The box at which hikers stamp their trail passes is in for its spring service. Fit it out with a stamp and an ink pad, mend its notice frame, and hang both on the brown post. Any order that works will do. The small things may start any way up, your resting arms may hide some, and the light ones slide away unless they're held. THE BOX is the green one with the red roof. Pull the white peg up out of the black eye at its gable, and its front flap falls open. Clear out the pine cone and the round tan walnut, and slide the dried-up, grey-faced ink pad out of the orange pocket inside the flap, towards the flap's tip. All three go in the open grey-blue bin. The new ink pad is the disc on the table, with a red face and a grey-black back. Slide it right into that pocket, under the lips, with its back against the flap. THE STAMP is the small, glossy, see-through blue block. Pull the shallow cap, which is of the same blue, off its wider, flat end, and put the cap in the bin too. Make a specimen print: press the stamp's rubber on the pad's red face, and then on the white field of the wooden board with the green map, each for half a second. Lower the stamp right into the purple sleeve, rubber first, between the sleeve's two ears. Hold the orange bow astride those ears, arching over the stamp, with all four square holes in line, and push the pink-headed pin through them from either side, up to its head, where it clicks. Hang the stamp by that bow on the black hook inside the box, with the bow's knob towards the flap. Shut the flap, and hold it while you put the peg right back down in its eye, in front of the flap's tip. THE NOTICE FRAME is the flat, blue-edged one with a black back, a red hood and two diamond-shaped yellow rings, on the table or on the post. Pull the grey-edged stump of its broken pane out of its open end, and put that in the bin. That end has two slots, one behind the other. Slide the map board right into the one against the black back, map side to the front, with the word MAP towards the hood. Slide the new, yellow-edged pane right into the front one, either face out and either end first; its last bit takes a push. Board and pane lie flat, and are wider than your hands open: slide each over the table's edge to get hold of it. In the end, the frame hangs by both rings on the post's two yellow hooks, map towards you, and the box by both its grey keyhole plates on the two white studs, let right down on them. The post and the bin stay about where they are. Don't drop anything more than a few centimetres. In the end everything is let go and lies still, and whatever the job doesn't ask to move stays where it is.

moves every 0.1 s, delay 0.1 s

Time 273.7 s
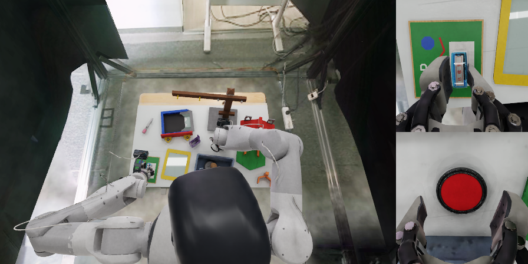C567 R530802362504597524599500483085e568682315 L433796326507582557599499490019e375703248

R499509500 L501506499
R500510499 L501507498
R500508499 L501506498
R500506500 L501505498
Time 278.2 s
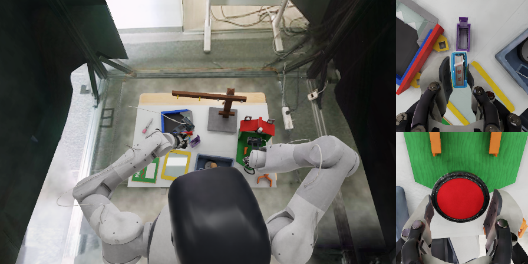C567 R568796333504597523599500485067e601667301 L484779356545582536564498424019e398722282

R503505505e503506501 L506500503500503501490
R503505505e503506501 L506500503500503501490
R501503503 L503500503e505504501
R500500502
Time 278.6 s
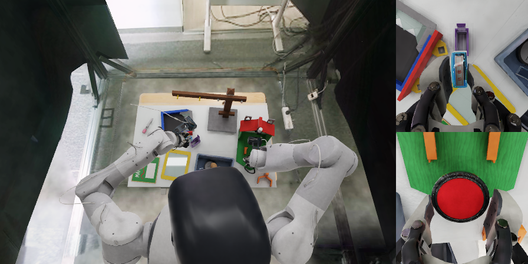C567 R569798334504597523599499486067e601669301 L486779357546582535562499421019e399722284

R500499502
R500499502
R500499502
R500499502
R500499502
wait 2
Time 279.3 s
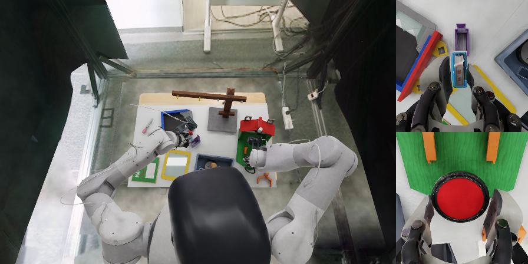C567 R569798334504597523599499485067e601669301 L486779358545582534562499421019e400723284

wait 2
R500509504 L509501507
R501519507 L517502514
R502520504 L520505515500501500490
R501515501 L517510514
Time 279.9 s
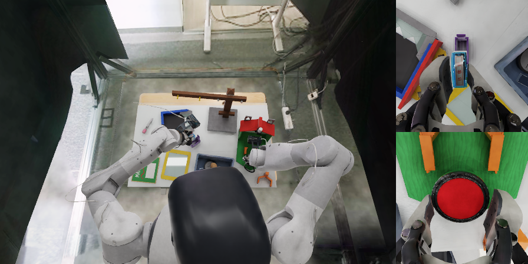C567 R569802337504597523599500485067e600672303 L490780361546582534562499421019e404724287

R500508500500499500517 L510521508
R499503500500499500517 L503530502
R500501499500500500514 L499532497
L499528497
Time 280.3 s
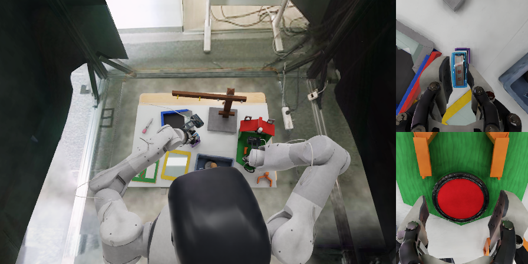C567 R569805337503597524599500486080e600675304 L494787364546582535561499421019e410726289

R500494494 L500519498
R499489491 L500513498
R500488491 L501509499
R500490492 L501507499
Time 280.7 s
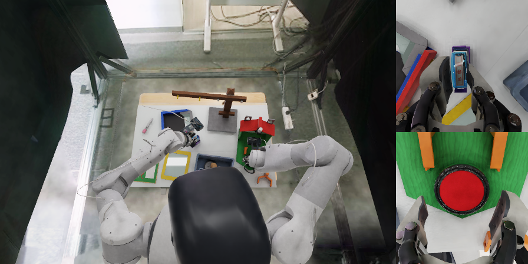C567 R569802335503597524599500486082e601673303 L494795364545582534561499421019e411728288

R501493494 L501506499
R501496497e506499496 L501506499
R502499498e505502498 L500507499
R499500498 L500508499
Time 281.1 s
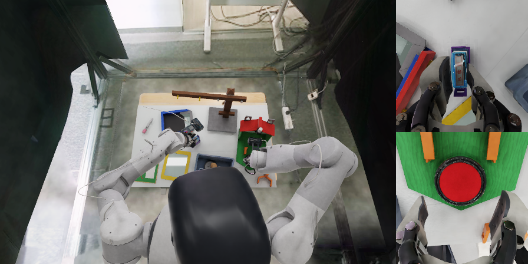C567 R569799334503597524599500486082e602671301 L494798364545582534561499421019e412729288

R499501498 L500508499e504506496
R500501498 L501508499e504506496
R500501498 L501504499
R500501498
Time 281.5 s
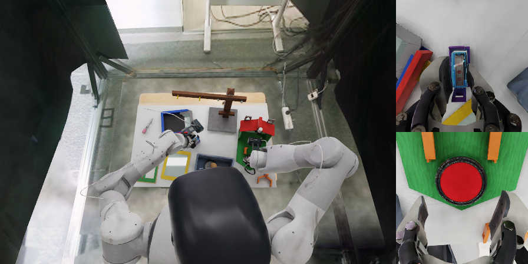C567 R569799334503597524599500486082e603671301 L494800364545582534561499421019e413731287

R500501498
R500501498
R500501498
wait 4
R497502486494499500460 L499501500500501500526
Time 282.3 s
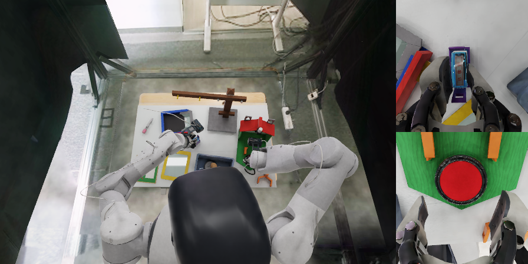C567 R569800333503597523599500486082e602671301 L494800364546582534561499421019e413731287

R494503472488499501460 L500501500500501500526
R495504477491500501460 L497486499500501500518
R497506488495500501460 L496470498
R498507489495500501462 L495460500501501499500
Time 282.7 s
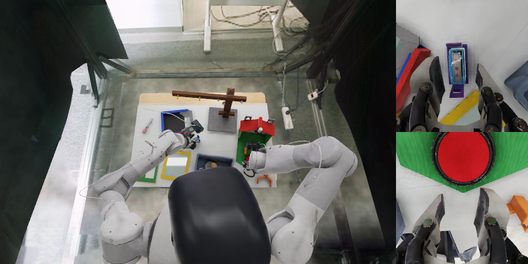C567 R567801325501599512599500486031e602671301 L493798362546583532560498420042e412730287

R499505494497500500476 L497472501
R500506501499500500495 L492481499502508497487
R500508506 L487483495502515496487
R501505512 L481488498503516496487
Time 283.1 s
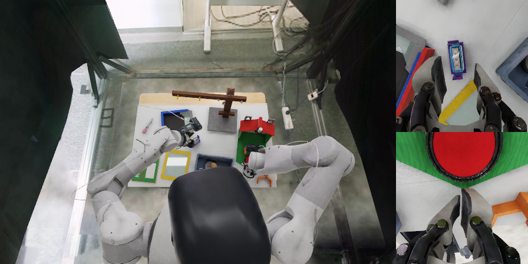C567 R566804323501600508599500486000e601673302 L491788360552581529552497415034e407726286

R502502516e501505501 L483495497503517495493
R502500519e501504501 L482503496501517496492
R502500520 L481506496501517497494
R504500522 L482509496502517496491
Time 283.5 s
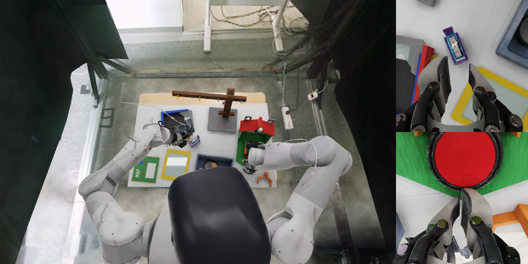C567 R567805328500600507599501486000e601674303 L485786358564575515527497404022e402723286

R504501522 L481512495502516496493
R504501518 L486516497500511497483
R500500500500500500500 L500500500500500500500
R500500500 L500500500500500500510
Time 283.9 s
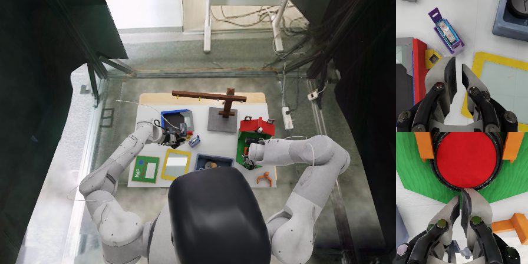C567 R567804333500600506599501486000e599675304 L479791356570572504507498400005e402722287

R501501498 L499500499501504499514
R500500497 L496503502500500500511
R500500498 L501498501
hold
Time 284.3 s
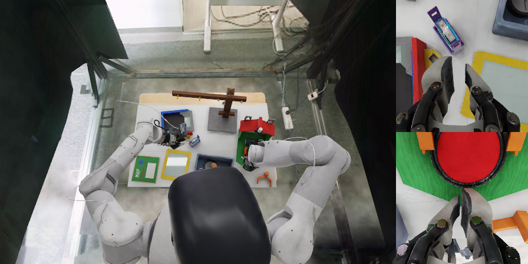C567 R566804331500600507599501486000e600675304 L479791356569572503507498400014e402722287

hold
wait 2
R501501498 L499502501
R501502496 L499505501500502500500
R500502495 L499506500
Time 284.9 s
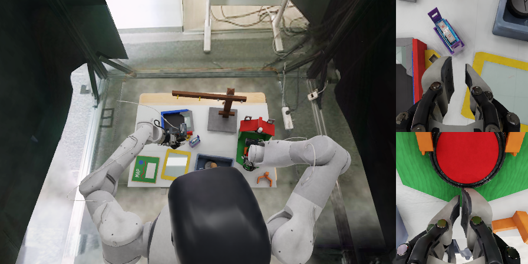C567 R566804331500600507599501486000e600675304 L479791356570572504507498400014e402722287

R500502497 L500505499500501499495e498489509
R500501500 L499506499500502499495e497486510
R500501501 L494508499
R501501504 L497507499499502501500
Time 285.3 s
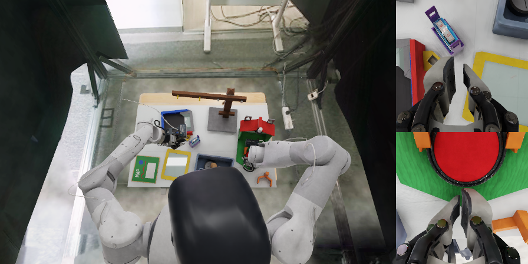C567 R567805330500600507599501486000e600675304 L479793356571571502505498400009e402719289

R500501505 L499507498
R500500506 L500506499500502500500e500490508
R500501506 L500506499e500488510
R500501507 L495508500500502501500
